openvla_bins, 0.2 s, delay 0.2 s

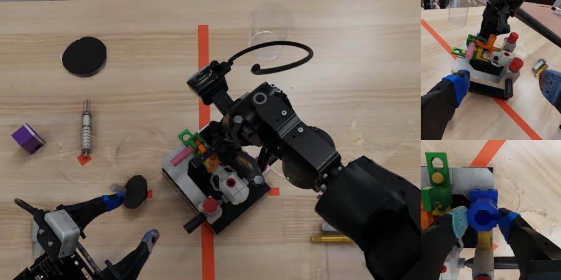R 28 -8 768, -16 11 98, 76 -61 19, 30. L -98 101 649, 75 -57 35, 66 56 -50, 69. Camera 816, 0 -30 -95

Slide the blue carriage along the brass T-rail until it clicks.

131 132 127 128 128 128 0 128 128 128 128 128 128 188
